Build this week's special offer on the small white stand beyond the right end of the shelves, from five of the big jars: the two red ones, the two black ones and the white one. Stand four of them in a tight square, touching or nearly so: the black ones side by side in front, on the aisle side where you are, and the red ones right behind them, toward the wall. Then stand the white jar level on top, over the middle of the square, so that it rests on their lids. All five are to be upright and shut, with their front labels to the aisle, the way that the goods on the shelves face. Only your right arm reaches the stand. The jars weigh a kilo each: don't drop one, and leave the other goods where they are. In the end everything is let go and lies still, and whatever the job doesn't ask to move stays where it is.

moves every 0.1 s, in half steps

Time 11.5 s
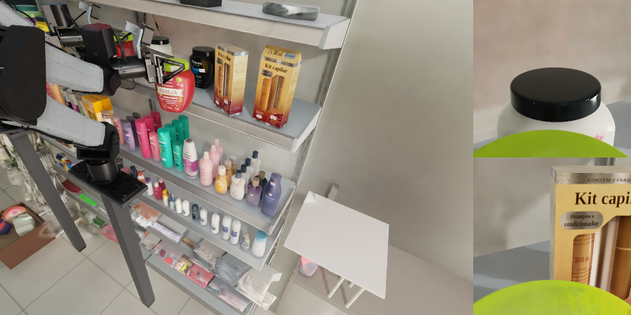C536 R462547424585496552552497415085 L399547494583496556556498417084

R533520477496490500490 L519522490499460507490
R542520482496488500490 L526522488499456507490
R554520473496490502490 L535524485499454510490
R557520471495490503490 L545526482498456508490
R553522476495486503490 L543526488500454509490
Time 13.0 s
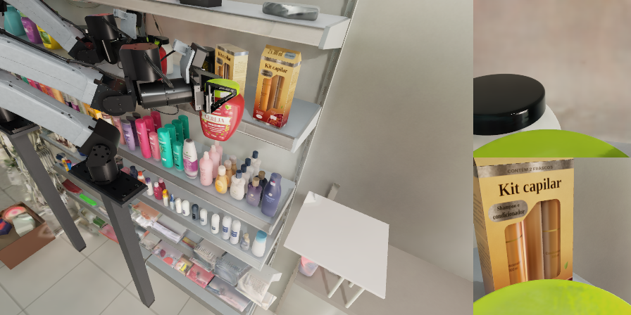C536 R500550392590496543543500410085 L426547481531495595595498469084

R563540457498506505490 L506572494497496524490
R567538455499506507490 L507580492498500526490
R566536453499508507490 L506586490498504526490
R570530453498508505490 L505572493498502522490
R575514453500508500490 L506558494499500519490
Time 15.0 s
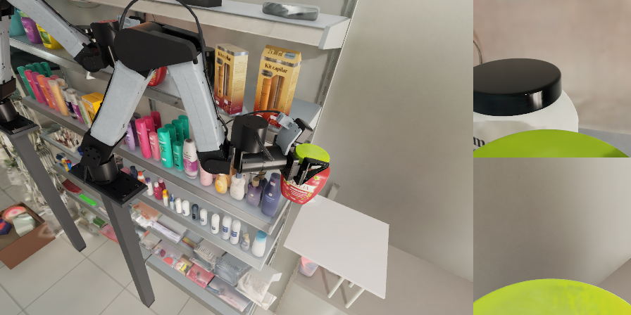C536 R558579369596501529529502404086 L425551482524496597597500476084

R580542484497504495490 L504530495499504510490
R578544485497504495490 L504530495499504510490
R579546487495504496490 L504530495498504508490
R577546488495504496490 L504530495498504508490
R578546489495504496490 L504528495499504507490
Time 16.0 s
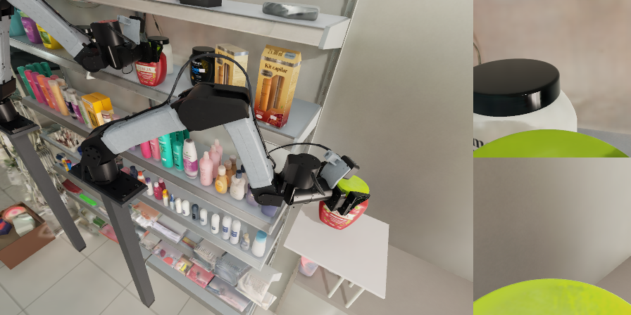C536 R589599365596502529529503404086 L425551482525496597597501475084

R577532488495504491490 L503528496499502507490
R573526488494504489490 L503530496498502508490
R566518487496504488490 L503530496498502508490
R553508489495504487490 L503530496499502507490
R546500489495504487490 L503528496499502507490
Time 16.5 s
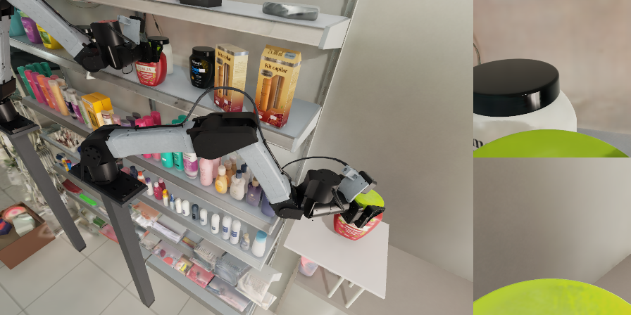C536 R602608364596502529529503404086 L425551482525496597597501475084

R540494490495504487490 L503530496498502508490
R534490491495504487490 L503530496498502508490
R527488492495504487490 L503530496499502507490
R525486491496504488490 L503528496498502505490
R519484492496504488490 L503530496498502508490
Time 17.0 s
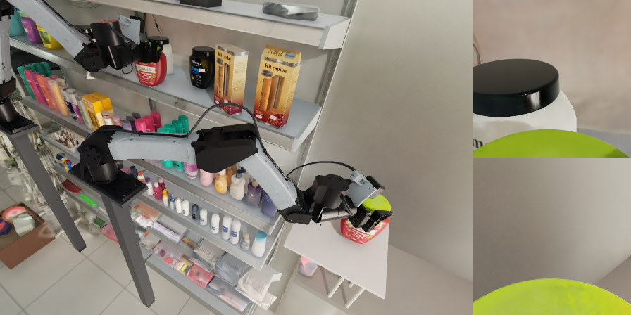C536 R607610364596502529529502404086 L425551482525496597597501475084

R516484491496504488490 L503530496498502508490
R519484492496504488490 L503530496499502507490
R521484493496504488490 L503528496498502505490
R519482492497504486490 L503530496498502508490
R511480492495504487490 L503530496498502508490
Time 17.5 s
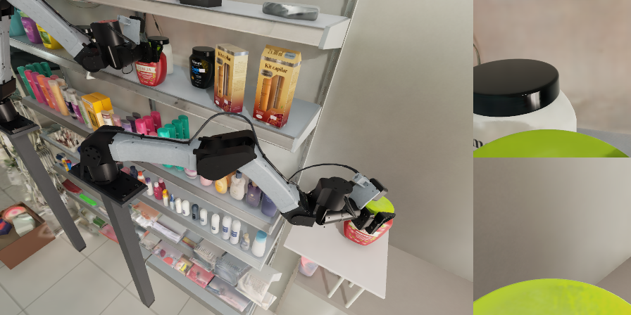C536 R610612363596501529529502404086 L425551482525496597597501475084

R508478493496504488490 L503530496499502507490
R506476494496504488490 L503528496498502505490
R506476494496504488490 L503530496498502508490
R507474492496504488490 L503530496498502508490
R505478493497504490490 L503530496499502507490
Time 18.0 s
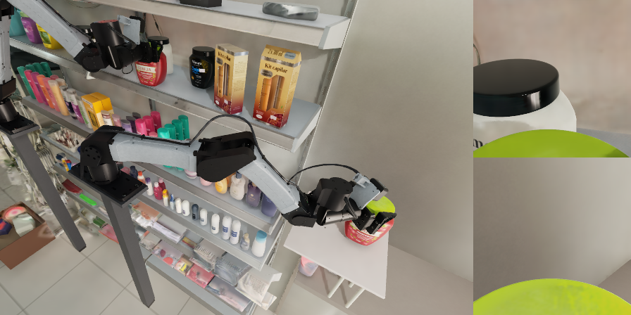C536 R610611363596500529529501404086 L425551482525496597597501475084

R503482494498504492490 L503528496498502505490
R503490496497504495490 L503530496498502508490
R501498497 L503530496498502508490
L503530496499502507490
R499504498 L503528496498502505490
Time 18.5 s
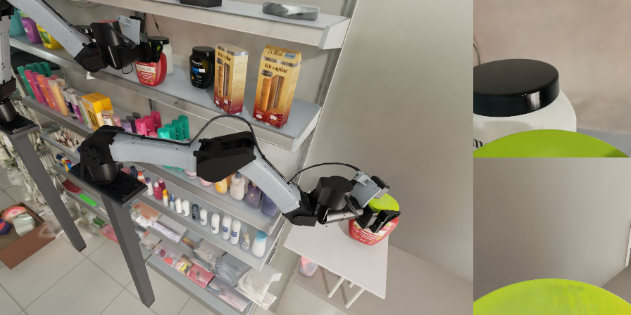C536 R611608362596497527527499404086 L425551482525496597597501475084

R500504500 L503530496498502508490
L503530496498502508490
L503530496499502507490
L503528496498502505490
L503530496498502508490
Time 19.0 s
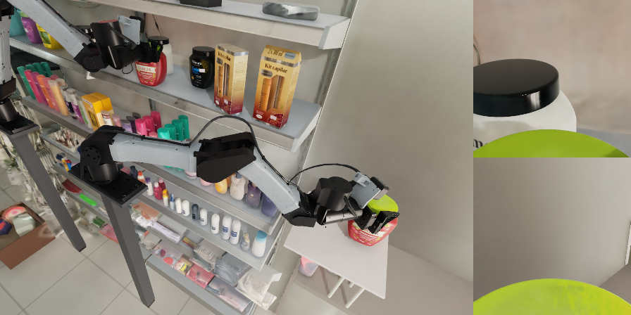C536 R611609362596497527527499404086 L425551482525496597597501475084

L503530496498502508490
L503530496499502507490
R500506500 L499508498499500503515
R500518500 L498490501501500502515
R500528500 L496490502501500502511
R498540501 L491490505
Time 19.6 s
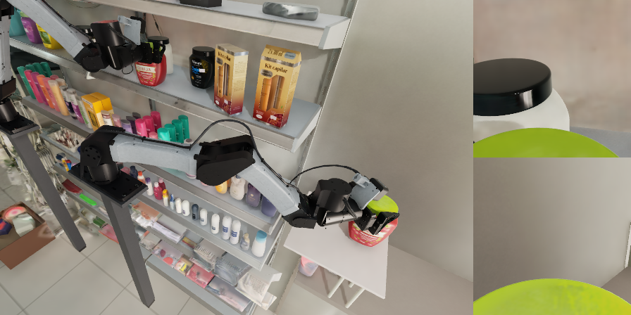C536 R611611362596496527526498404086 L426551482527496596596501473098

R496552500501500506490 L491490505
R494558501503500510490 L491490505
R494552501503500510490 L491490505
R492560502502500512490 L491490505
R490568503501500515490 L491490505
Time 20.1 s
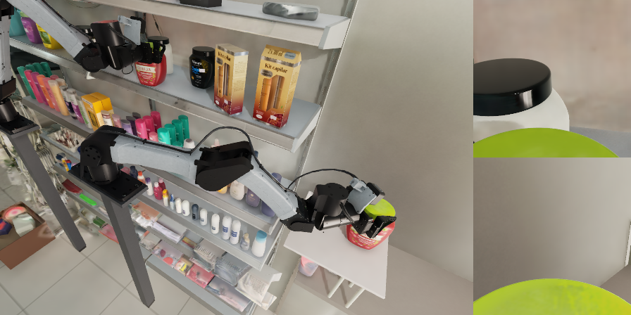C536 R611614362596495526526498404086 L426551482527496596596502473098

R489568501501500515490 L491490505
R488574502502498517490 L491490505
R488578502502498517490 L493490504
R486584503502498520490 L493490504
R484590504502498521490 L493492504
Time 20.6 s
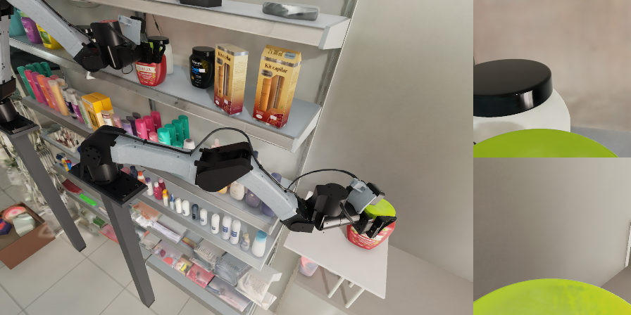C536 R611614362596495526526498404086 L426550482527496596596502473098

R484596504502498521490 L493492504
R484598504502498521490 L495496503
R484596504502498521490 L495500503
R482596505502498524490 L496504502
R482596505502498524490 L496504502
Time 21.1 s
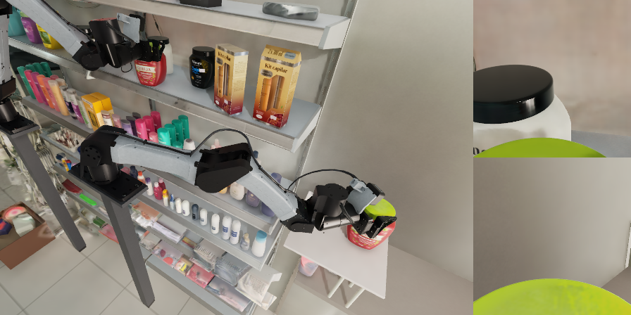C536 R611614362596494526526498404086 L426549482527496596596502473098

R482598505502498524490 L496504502
R481598503502498524490 L496504502
R481596503501498522490 L496504502
R482594505501498522490 L498504501
R484592504502500521490 L498504501
R484590504502500521490
R483588502502500520490
R483586502502500520490
R483586502502500520490
R485586501502500520490
R485586501502500521490
R485586501502500520490
R485584501502500520490
R485584501502500520490
R485582501502500520490
R485584501502500520490
R485584501502500520490
R485584501502500520490
R489556501501500515509
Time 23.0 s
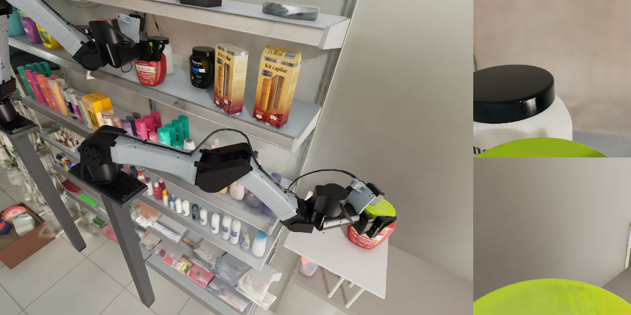C536 R611614362596494526526498404086 L426549482527496596596502473098

R494530501502500508500
R500508500502500504514
R504484500502502499513
R504468500503500496507
R507454501502500495500
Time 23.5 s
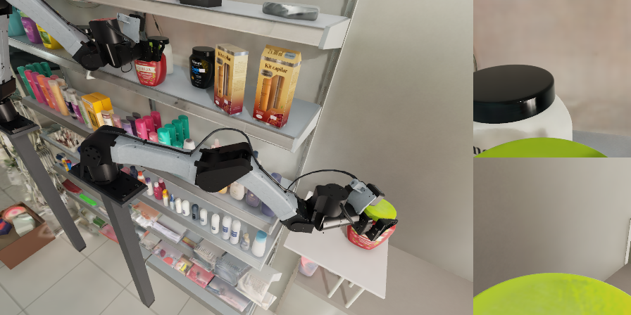C536 R611615362596496526526499403098 L426549482527496596596502473098

R504424500502500495500
R503390501502500492500
R503372501501500490500
R483362502502500487500
R461370503502498487500
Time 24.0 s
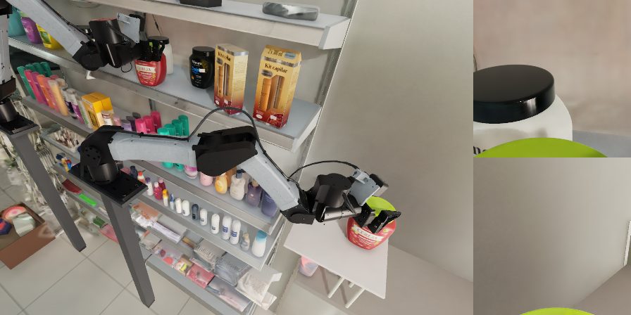C536 R608605362597497526526499403098 L426549482527496596596502473098

R447384503502498492500
R436406507502496495500
R428420509503494496500
R429432511503494496500
R426434510501494497500
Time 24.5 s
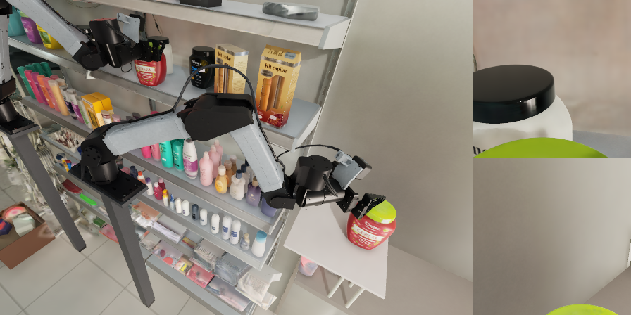C536 R595596364596498527527499404098 L426549482527496596596502473098

R423432510501494497500
R428430509502494495500
R429426507502494495500
R426430506502494495500
R428434505502494495500
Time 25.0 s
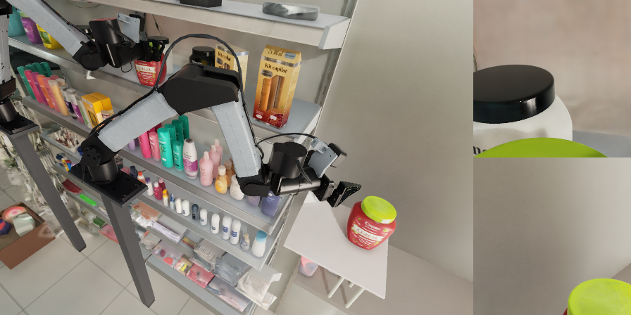C536 R577590368595501531531501405098 L426549482527496596596502473098

R428430502502496495500
R425430500502496495500
R427428499502496495500
R427428499502496495500
R425430500502496495500
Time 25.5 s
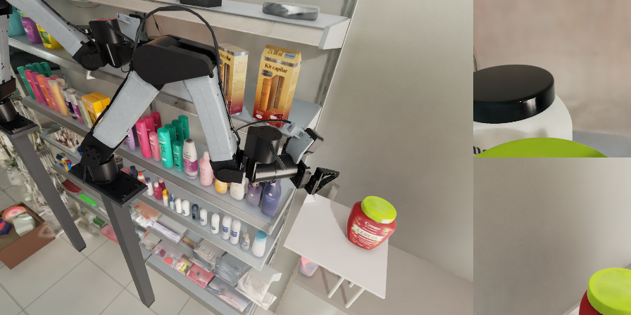C536 R561583369594503533533502406098 L426549482527496596596502473098

R423432501501496493500
R424432502501496493500
R422434503502496495500
R424436502502496495500
R423440505500494496500
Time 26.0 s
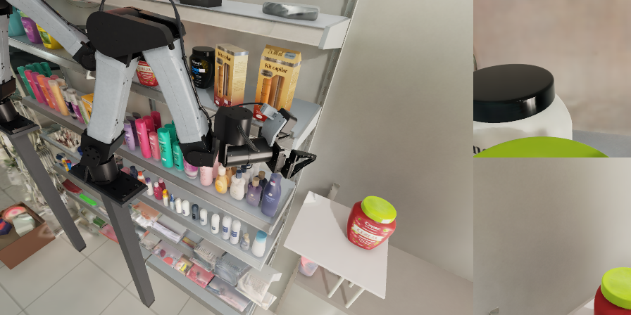C536 R545573371594503535535501406098 L426549482527496596596502473098

R422448511501494497500
R421450513501492497500
R422452520501492497500
R422454524501492497500
R424456527500492496500
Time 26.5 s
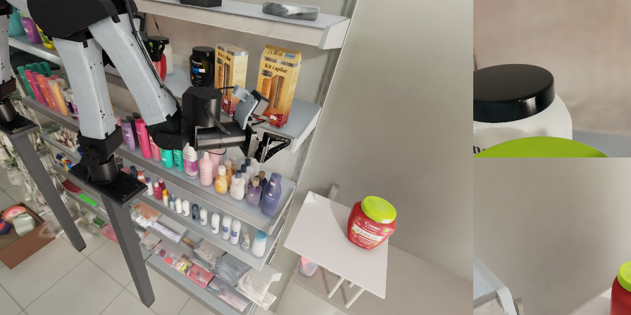C536 R529566374592504539539502408098 L426549482527496596596502473098

R423458535502488495500
R425464543501486497500
R426468549501486497500
R427468553501486497500 L494498485500502500500
R427470553501486497500 L488494470498506501500
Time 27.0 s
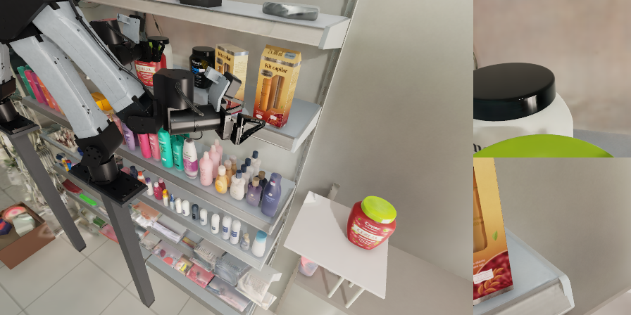C536 R513560383589505546546502411098 L425551481527496596596503473098

R430472551501486497500 L483490459498510501500
R435472551502488495500 L475476441498516496500
R435476551500490496500 L465460428498518492500
R438480549501492497500 L464456424497520490500
R441478546501494497500 L455462429497520490500
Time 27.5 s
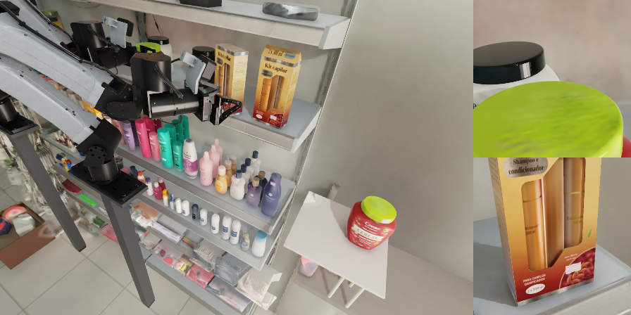C536 R498556396582505557557501418098 L420551469537499593593505463098

R441478543501494497500 L443470437496520493500
R442480540502496499500 L440474444496520493500
R444480539503496496500 L433472473495514491500
R445478541503498496500 L426476501496508493500
R448482537502500499500 L425478520498506492500
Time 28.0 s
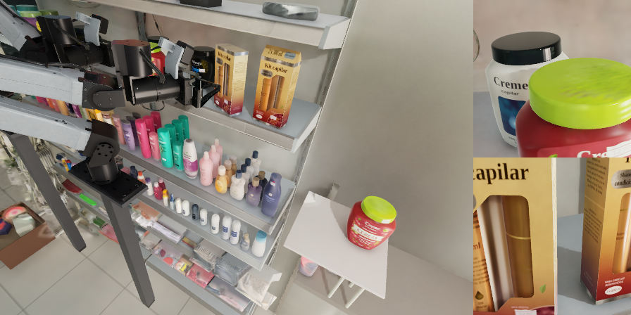C536 R483553408574505567567500426098 L406550462544501590590505456098

R448480535503502501500 L425480525498508492500
R451472531504504498500 L423484530499508494500
R452462528507504496500 L427484528499508494500
R452456526509506495500 L428484527499508494500
R452450524510508497500 L428488527497510495500
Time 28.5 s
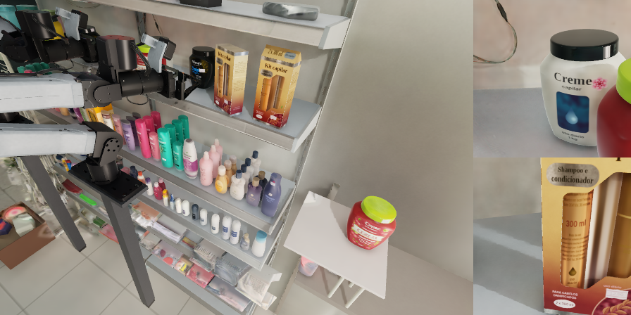C536 R468555420566509575575498434098 L389550469545501589589504455098

R453448523510508497500 L430488526499510494500
R454446520512510498500 L430486526498510492500
R454454520512512501500 L433490527499510494500
R455458522511512503500 L435490526499510494500
R455460522512512505500 L436490525499510494500
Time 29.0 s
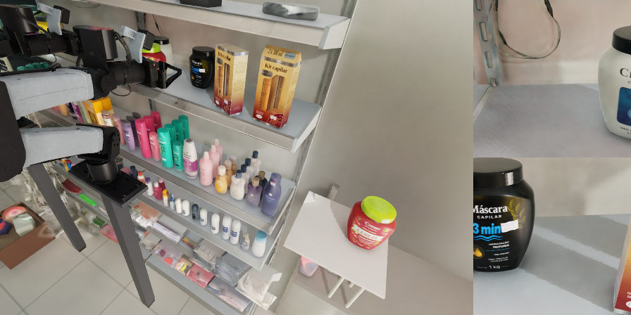C536 R452553429560509580580495441098 L372549477544502590590503456098

R453458523514512504500 L439492526498512496500
R452462524514510504500 L443492524498512496500
R449464523513508507500 L446492527498512496500
R447466524511508508500 L448492526497512495500
R445464528512506509500 L452496526498512496500
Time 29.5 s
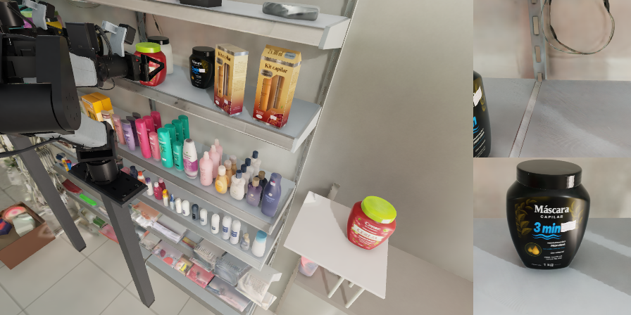C536 R437552437556509582583493444098 L354549487538504592592502461098

R444466530512506509500 L456492524498514496500
R440466532515504510500 L458494523499516498500
R438466533515502510500 L460492522497516499500
R437468534512502509500 L461486521499518498500
R438470533510502510500 L468484520500520500500
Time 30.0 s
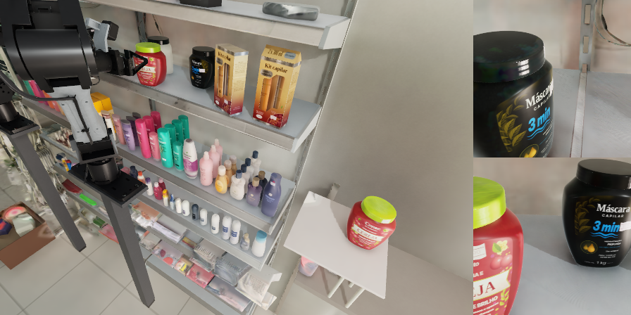C536 R422553445552510585585491449098 L338551496533509594594499467098

R445468529513502511500 L476478518502520499500
R458464523514502513500 L489468513507520501500
R465468519513502511500 L495458507510518501500
R469470519513502511500 L495456507511516503500
R473472517511502512500 L494456506513512502500
